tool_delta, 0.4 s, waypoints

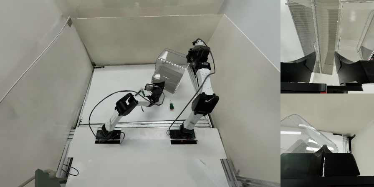R 369 604 722, -13 27 95, 99 -1 14, 0. L 184 820 596, 23 14 96, 7 -99 13, 55. Camera 954, -2 85 52, 100 2 0

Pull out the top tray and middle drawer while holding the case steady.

R489499501500496502500 L518493448497504499483
